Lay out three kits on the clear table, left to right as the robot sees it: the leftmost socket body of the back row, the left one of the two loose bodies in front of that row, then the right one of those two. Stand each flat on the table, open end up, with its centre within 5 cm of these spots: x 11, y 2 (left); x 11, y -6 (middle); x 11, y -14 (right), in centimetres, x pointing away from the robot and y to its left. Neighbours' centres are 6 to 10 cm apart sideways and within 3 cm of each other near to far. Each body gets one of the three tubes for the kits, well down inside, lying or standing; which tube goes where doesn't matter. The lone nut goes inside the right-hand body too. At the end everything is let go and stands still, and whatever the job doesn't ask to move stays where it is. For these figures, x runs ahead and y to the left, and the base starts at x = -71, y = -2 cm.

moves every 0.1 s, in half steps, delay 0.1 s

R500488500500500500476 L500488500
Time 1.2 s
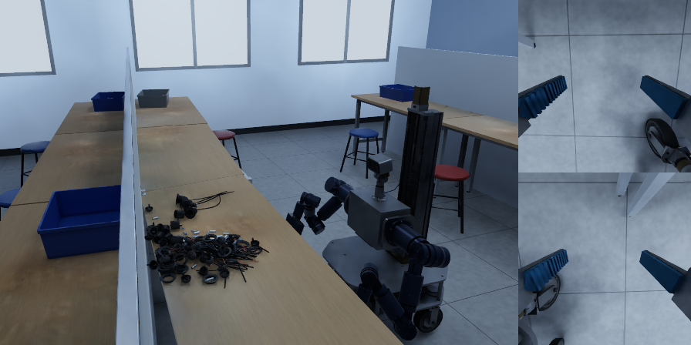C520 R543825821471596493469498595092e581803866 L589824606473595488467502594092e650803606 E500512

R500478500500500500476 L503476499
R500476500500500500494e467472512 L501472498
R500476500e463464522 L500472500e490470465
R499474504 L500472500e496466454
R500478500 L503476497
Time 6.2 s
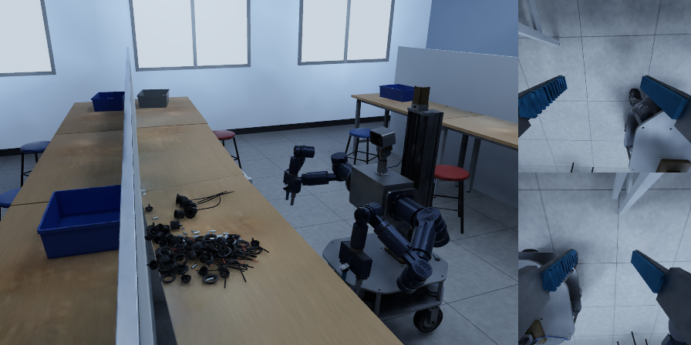C520 R544756821489599499469498595069e550729867 L589754607490599495468502595092e642713576 E500512

R498472499 L503470499
R498472499 L503470499
R499472502 L501470498
R499472502 L501470498
R498472499 L503470499
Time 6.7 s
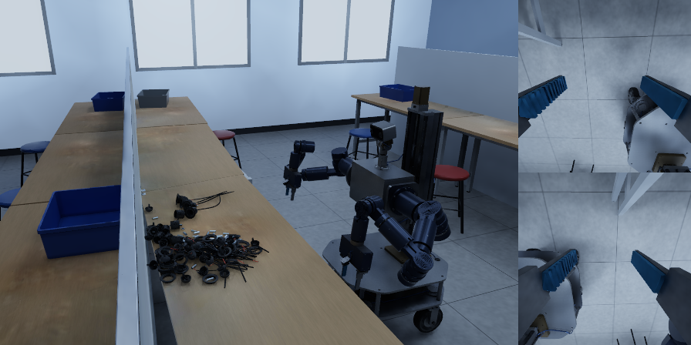C520 R544748821489599499469498595069e550722867 L589746607490599495468502595092e642705576 E500512

R498472499 L503470499
R500472500 L500470500
R500472500 L500470500
R497472501 L503470499
R497472501 L503470499
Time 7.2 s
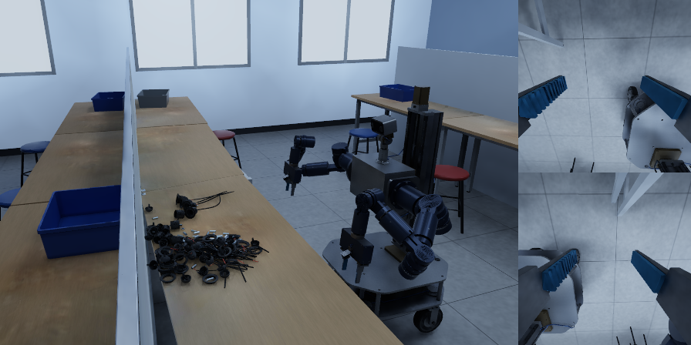C520 R544741821489599499469498595069e550714867 L589739607490599495468502595092e642698576 E500512

R500470500 L501470498
R500470500 L501470498
R498472499 L503470499
R498484499 L503482499
R499496502 L501494498
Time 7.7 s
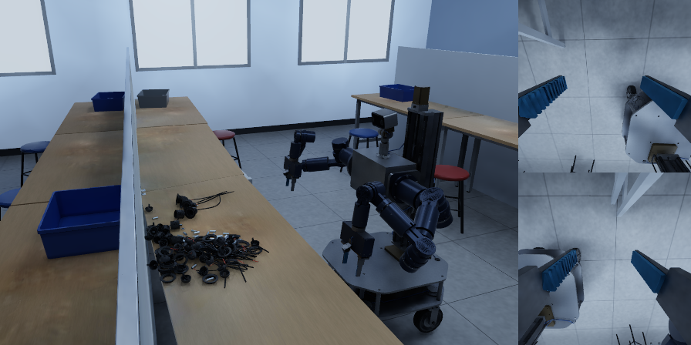C520 R544734821489599499469498595069e551708867 L589732607490599495468502595092e642691576 E500512

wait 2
R499502502501502498500e501502503
R503508509497508495500e510508516
R508516520494514492500e522514535
R512522529491522489500e534518551
R514526540488530486500e548522566
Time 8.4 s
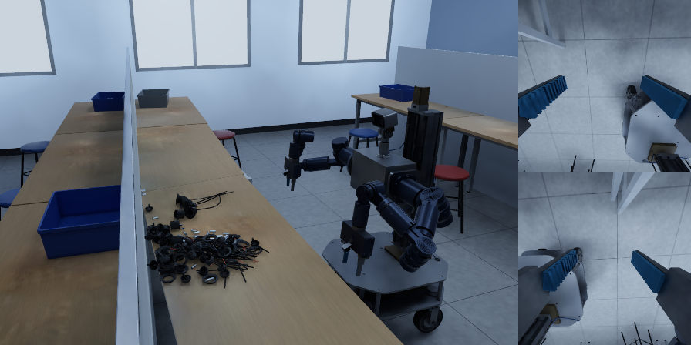C520 R545736824493600496476502597069e554709873 L589732607490599495468502595092e642691576 E500512

R517526552486534485500e563520577
R518524561487540487500e575512586
R519520571489546488500e588500592
R517514582490548491500e600486592
R515504589496550494500e607468590
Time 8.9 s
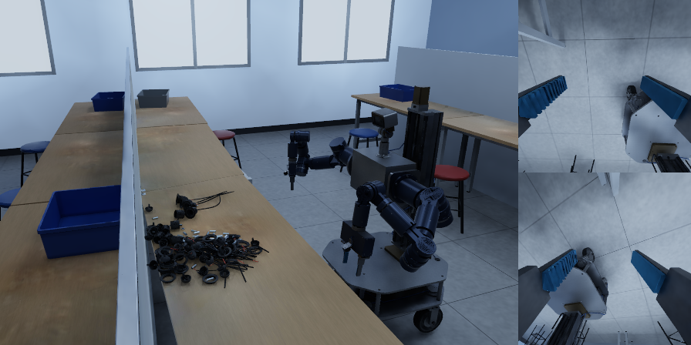C520 R549741840501599485513515598069e574710894 L589732607490599495468502595092e642691576 E500512

R512490599501552498500e612446583
R508476604503552503500e615426574
R505460605508548507500e613406560
R500444603515542511500e604384543
R492426594520538517500e591370524
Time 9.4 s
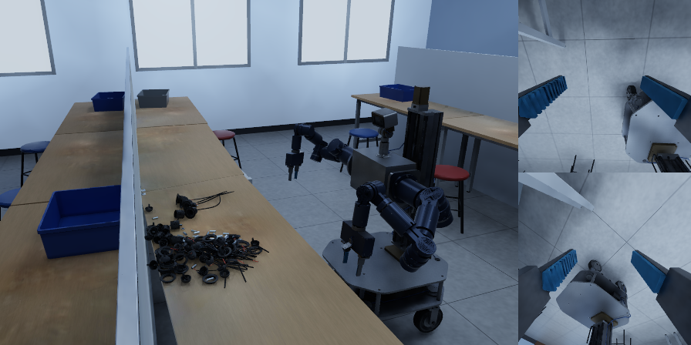C520 R551733869489599490558515580069e605688913 L589732607490599495468502595092e642691576 E500512

R486412582523532518500e577360504
R477402564525524519500e557356487
R470396541527514519500e540354469
R461394517529506520500e526358454
R454400493529500520500e509366442
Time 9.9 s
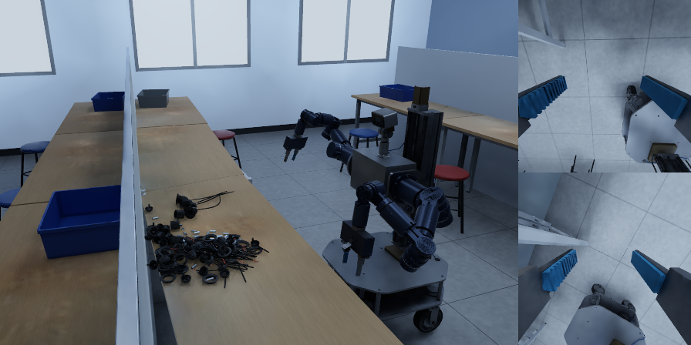C520 R545709882471595514570511571069e620655911 L589732607490599495468502595092e642691576 E500512

R452408472528494518500e497380432
R452420455525490514500e486394428
R452438442522488511500e479410428
R458452436518486508500e477424429
R464466436515486505500e476442438
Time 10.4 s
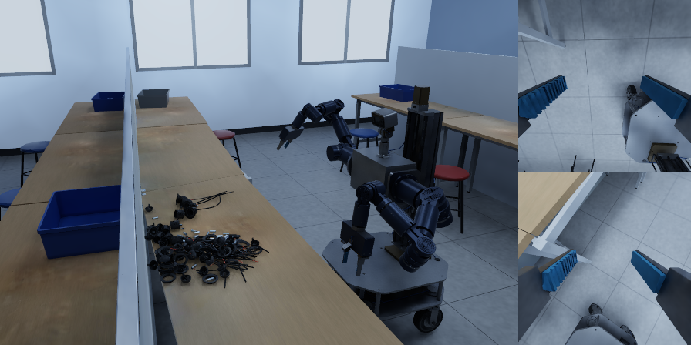C520 R533688871456584531563504578069e618627893 L589732607490599495468502595092e642691576 E500512

R472476445513488504500e479456449
R480486460510490503500e485472463
R488494477504494501500e492484480
R496498492e498494493
hold
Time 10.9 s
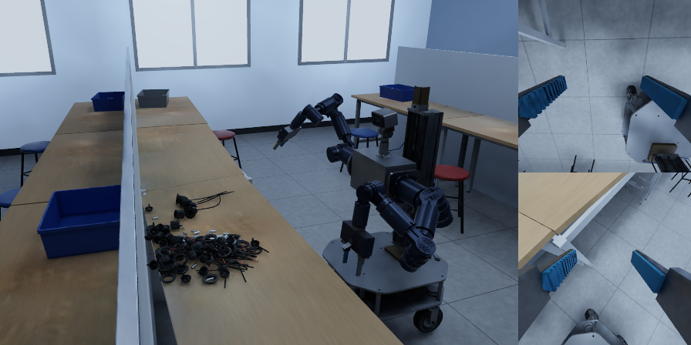C520 R527684860451580534556499583069e614618882 L589732607490599495468502595092e642691575 E500512

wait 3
B505501505
B510502511
B515504515
B518505519
B519506520
B520506521
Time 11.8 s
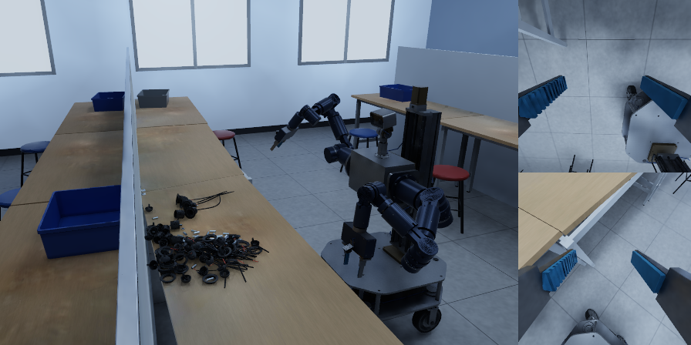C520 R522684855450580532553499585069e608617880 L590732603490599495466502594092e644691573 E500512

B520506521
B520505521
B520505521
B520505520
B520506520
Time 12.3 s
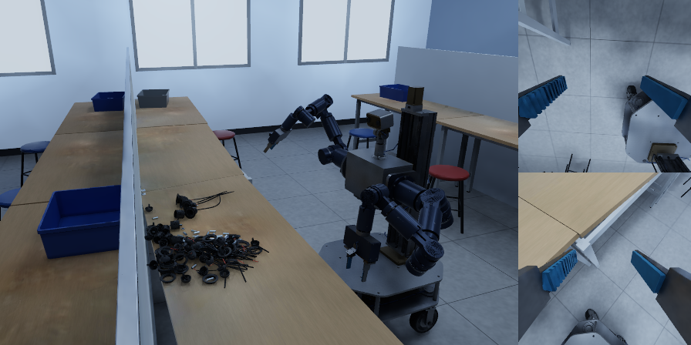C520 R511684844448580530549499587069e596617873 L592732596490599494461502592092e647691569 E500512

B520506520
B520506521
B519506521
B519506521
B519506521
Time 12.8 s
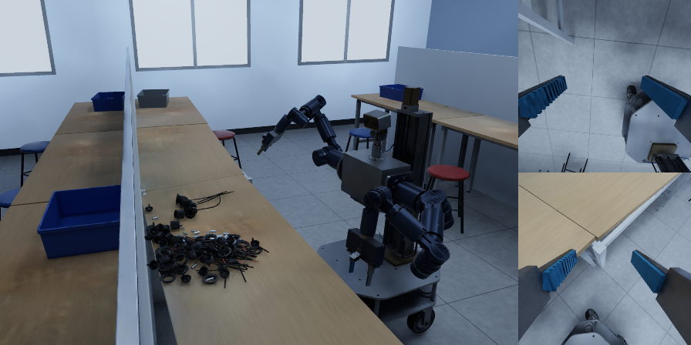C520 R502684833447580527545499589069e585617866 L594732590491599494457502590092e650691565 E500512

B520505521
B520505521
B520505520
B520506521
B520506520
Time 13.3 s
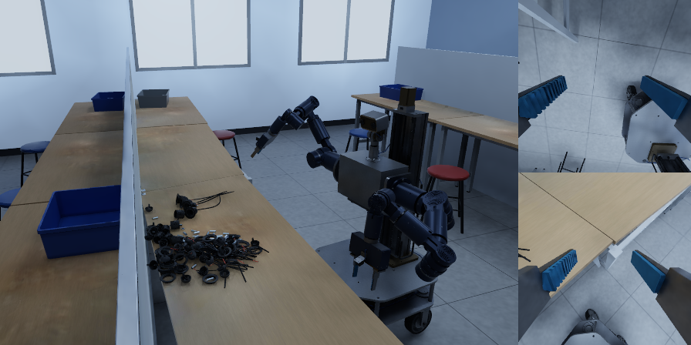C520 R492684822446580525541499591069e574617859 L596732583491599493453502588092e654691561 E500512

B520506521
B520506521
B520505521
B520505521
B520505521
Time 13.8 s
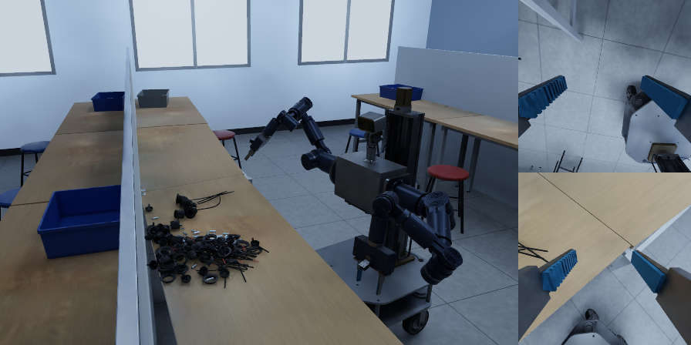C520 R484684810445580522536499593069e564617851 L599732576491599493448502586092e657691557 E500512

B520506520
B520506521
B520506521
B520505521
B520505521
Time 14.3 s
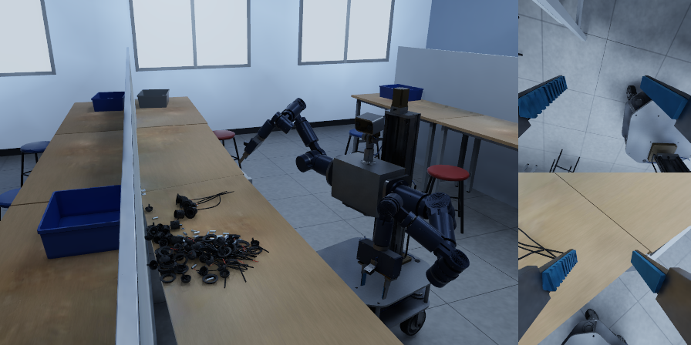C520 R476684797444580520532499595069e554617842 L602732570492599492444502583092e661691553 E500512

B520505521
B520505520
B520506520
B520506520
B520506521
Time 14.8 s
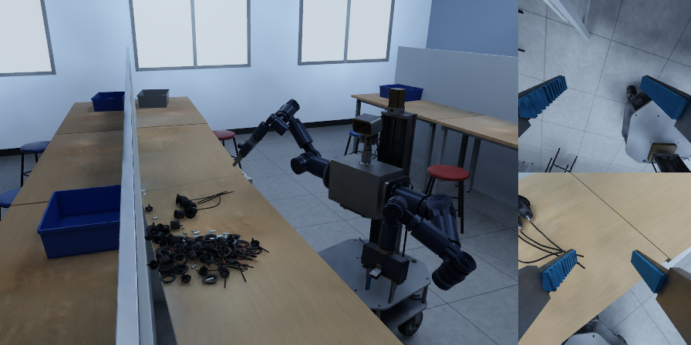C520 R468684785443580517527499596069e544617833 L605732563492599492441502580092e665691550 E500512

B520505521
B520505521
B520505521
B520505521
B520505521
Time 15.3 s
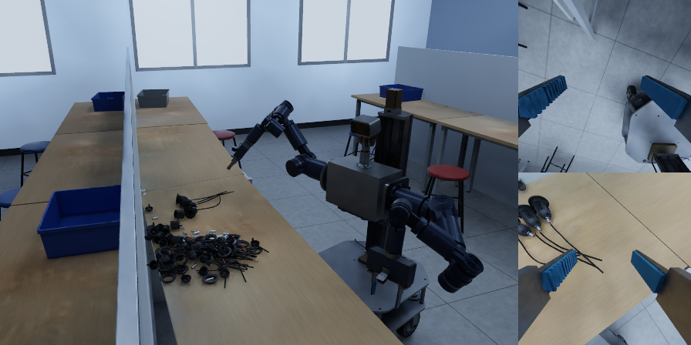C520 R461684772442580514523499597069e535617824 L609732557493599492437502577092e669691546 E500512

B520505521
B520505521
B520506520
B520506520
B520506520
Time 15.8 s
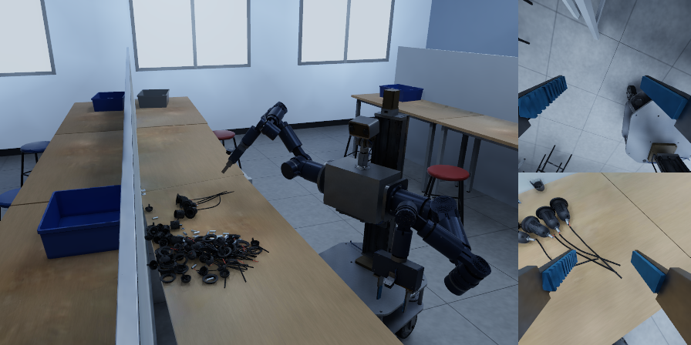C520 R455684758441580511518499598069e526617814 L613732551493599491433502574092e674691543 E500512

B520505521
B520505521
B520505521
B520505521
B520505521
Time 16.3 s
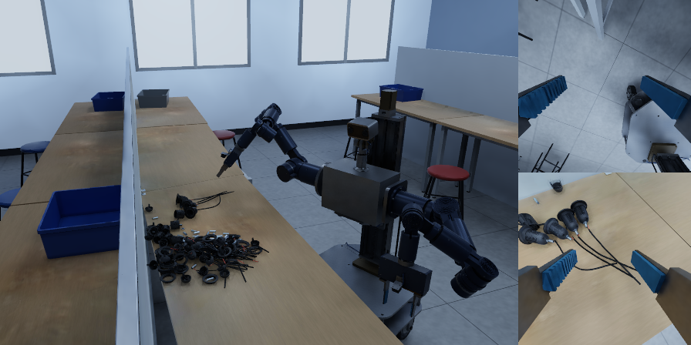C520 R450684745441580508513499599069e518617803 L617732545493599491430502571092e678691540 E500512

B520505521
B520505521
B520505521
B520505520
B520505520
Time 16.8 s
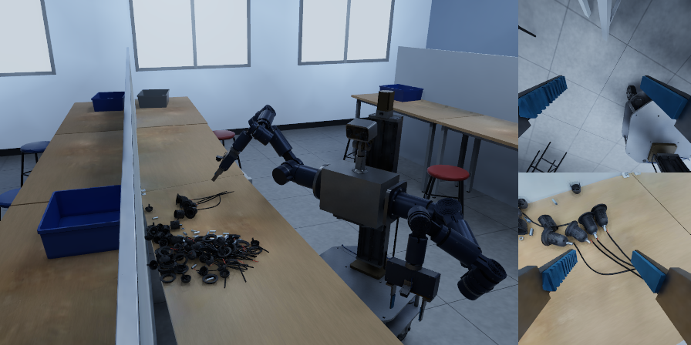C520 R445684731440580506508499600069e510617793 L621732539494599491426502568092e683691538 E500512

B520505520
B520505521
B520505521
B520505521
B520505521
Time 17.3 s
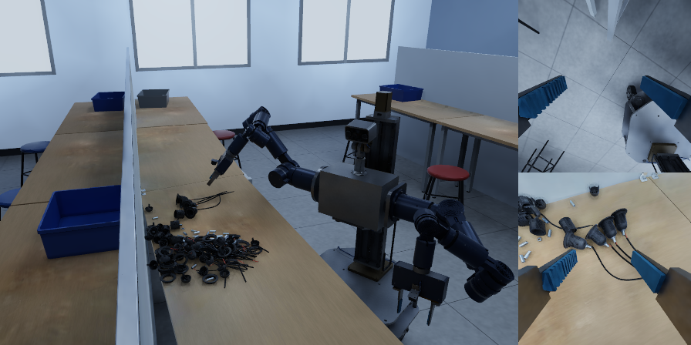C520 R440684717440580503504499600069e503617782 L626732534494599490423502564092e687691535 E500512

B520505521
B520505521
B520505521
B520505520
B520505520
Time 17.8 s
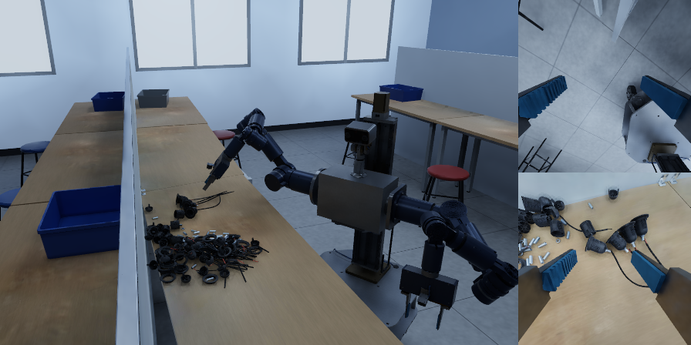C520 R437684703440580500499499600069e496617770 L631732529495599490420502560092e692691533 E500512

B520505521
B520505521
B520505521
B520505521
B520505521
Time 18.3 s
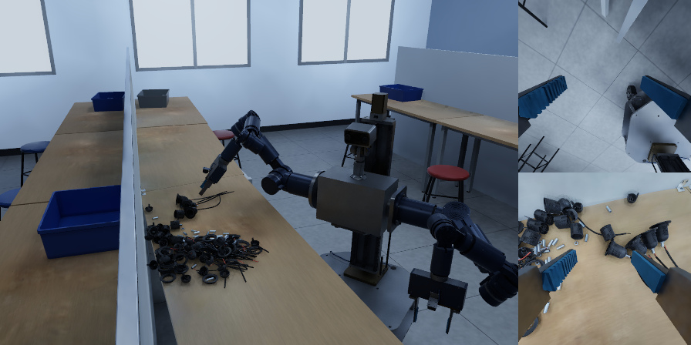C520 R434684687440580497494499600069e489617757 L637732523495599490417502556092e698691531 E500512

B520505520
B520505520
B520504520
B521504521
B516503515
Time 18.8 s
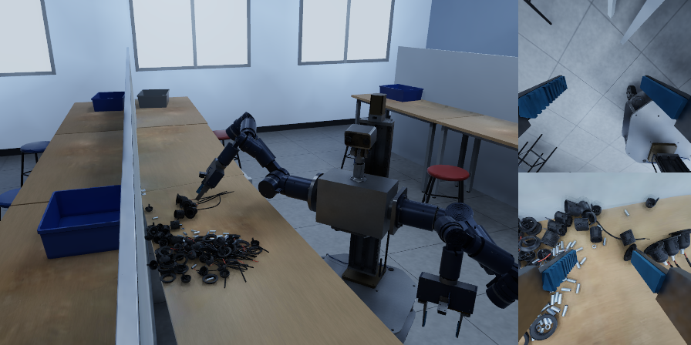C520 R432684674440580494489499599069e485617747 L642732519496599490415502552092e702691529 E500512

B511502510
B506501505
hold
hold
hold
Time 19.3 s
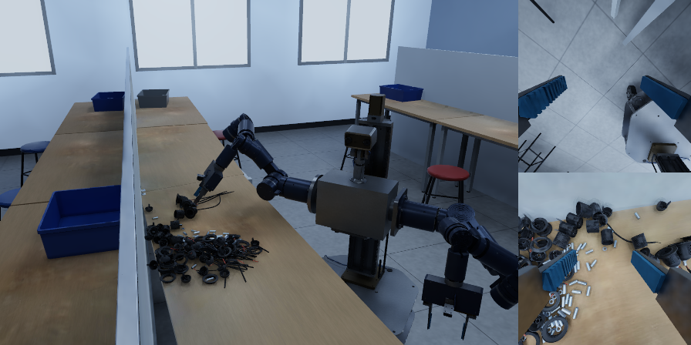C520 R431684667441580493487499599069e482617741 L644732517496599490414502550092e705691528 E496514

hold
E210602
E210602
E257555
E327512
E399501
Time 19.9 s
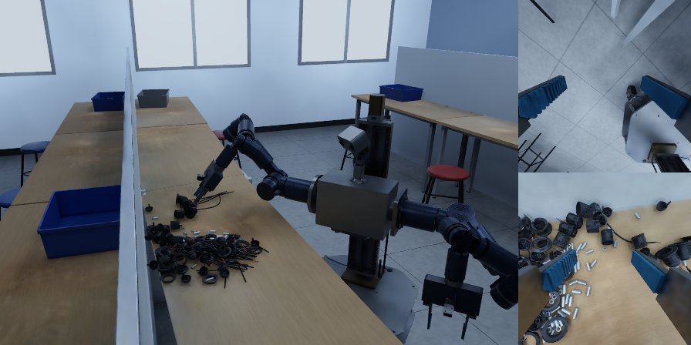C520 R431684667441580493487499599069e482617741 L644732517496599490414502550092e705691528 E460532

E471501
hold
hold
hold
R498496496e498498496
R492492490500502498500e494496486
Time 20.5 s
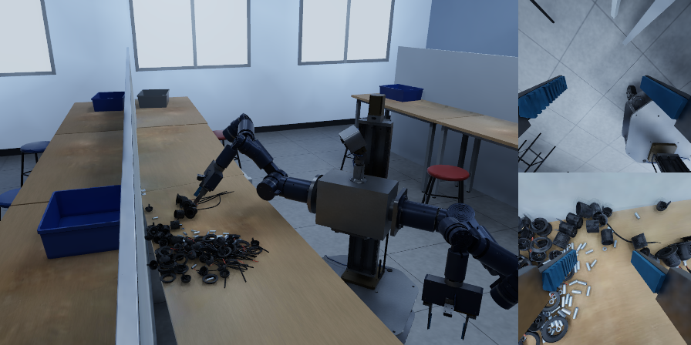C520 R431684667441580493487499599069e481617740 L644732517496599490414502550092e705691528 E442532

R484488482500504496500e489492474
R479486473500506492500e481492460
R475488465502508490500e475492447
R473492457502508486500e470494437
R471496453500508482500e466500433
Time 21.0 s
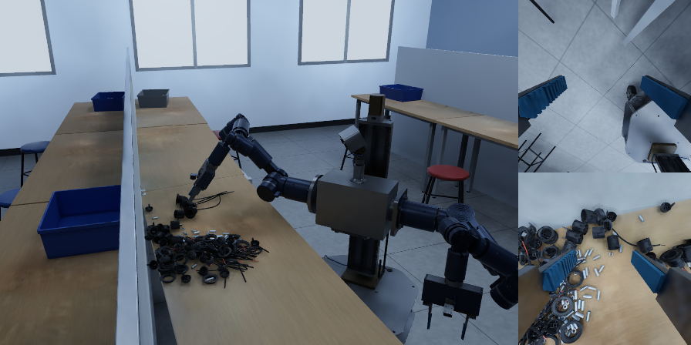C520 R426680659446584496493500600069e477616730 L644732517496599490414502550092e705691528 E442532

R473504449501510480500e462506427
R475514447501512478500e460512423
R477526447499512474500e460518421
R479536449499510472500e460524423
R483542454499510470500e462532425
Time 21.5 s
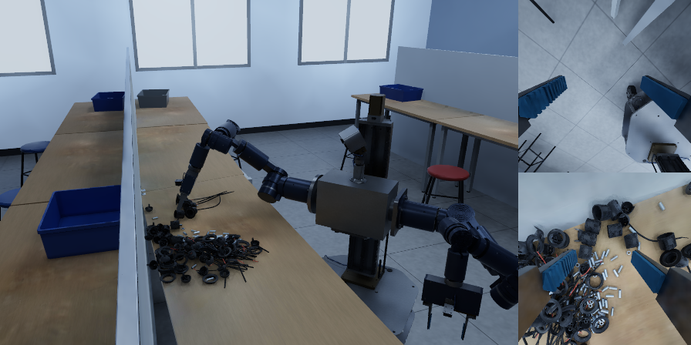C520 R418683645465594499502502600069e467619711 L644732517496599490414502550092e705691528 E442532

R489550460499512470500e464536429
R493554466501512472500e466540435
R495552474501512472500e469540441
R496550480499510476500e475536453
R498544484498508480500e481532466
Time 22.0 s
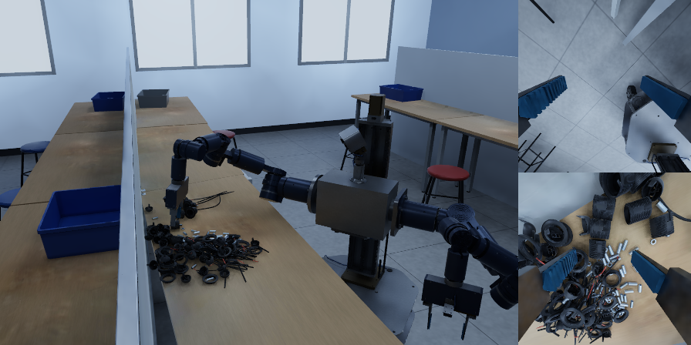C520 R415696635491600501513501599069e458629693 L644732517496599490414502550092e705691528 E442532

R500532490500506484500e487524472
R500520496500504492500e492514484
R500506498e498504498
hold
hold
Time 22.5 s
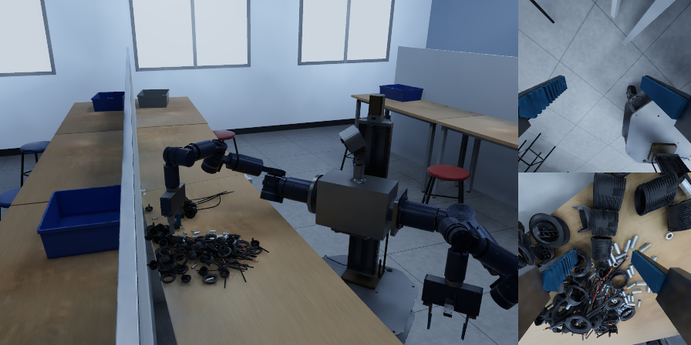C520 R416702633500600500517500599069e455634688 L644732517496599490414502550092e705691528 E442532

hold
hold
R498512500500502500479
R496524500500502500479
R496526500500502500495
R496526498e502500494
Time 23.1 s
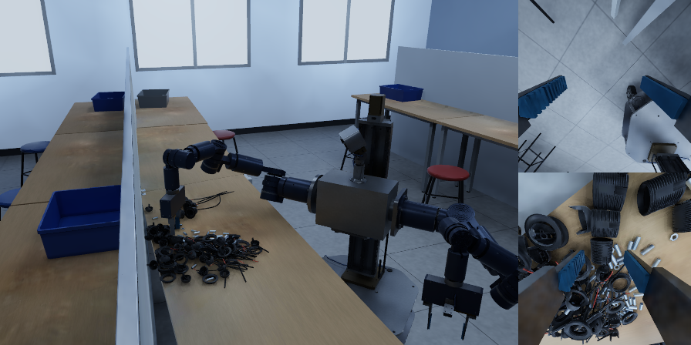C520 R415705633500600500518500598049e454634689 L644732517496599490414502550092e705691528 E442532

R498516498e506496492
R500514498
R500522500
R500526500
R500526500
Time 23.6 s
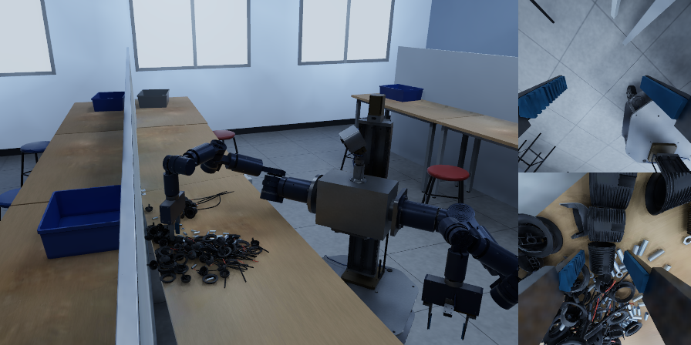C520 R415711633500600500518500598049e454635689 L644732517496599490414502550092e705691528 E442532

R500516500
R500508500
R500506500
R500502500500502498479
R502500500500502498479
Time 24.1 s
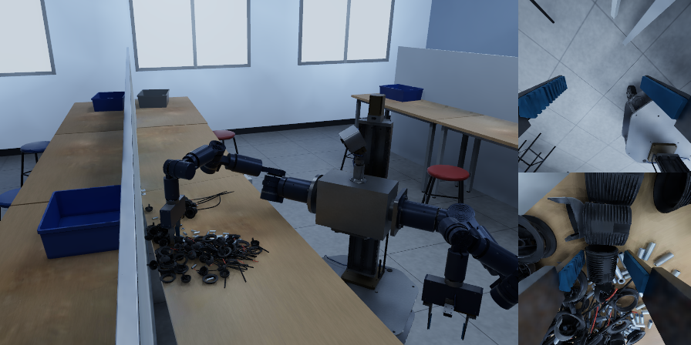C520 R414715633500600500518500598043e453636690 L644732517496599490414502550092e705691528 E442532

R502500500500500500492
R500498500500500500492
R500498500500500500492
R500490500
R500480500
